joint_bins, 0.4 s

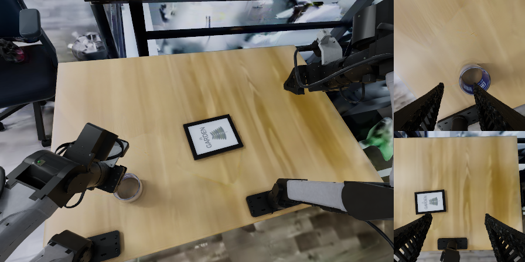R joints -15 76 98 -85 -6 -11, 268 -359 303, 47 -1 -89, -4 -100 -1, 94. L joints -35 63 49 -62 -4 -3, 181 197 114, 24 -9 -97, -53 -84 -6, 55. Camera 5 57 678, 41 -21 -89, -24 -96 12

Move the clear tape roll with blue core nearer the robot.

128 128 128 128 128 128 255 129 128 128 128 128 129 151
